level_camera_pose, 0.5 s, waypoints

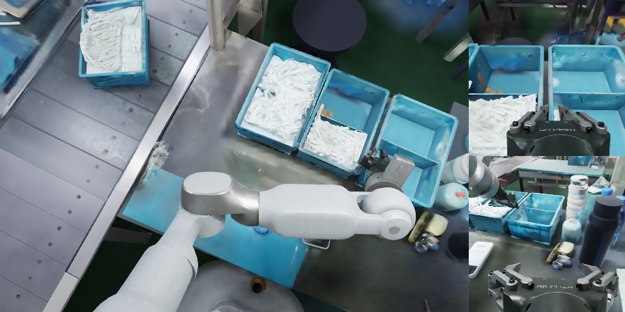R 469 816 -114, 12 55 83, 99 2 -15, 102. L 384 888 259, 30 71 64, 91 -1 -42, 18. Camera 990, 0 97 26, 100 0 0
R617704221512555583599502485102 L596722315530571564591499458018

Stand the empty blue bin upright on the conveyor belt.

L599729321530571564591500458018
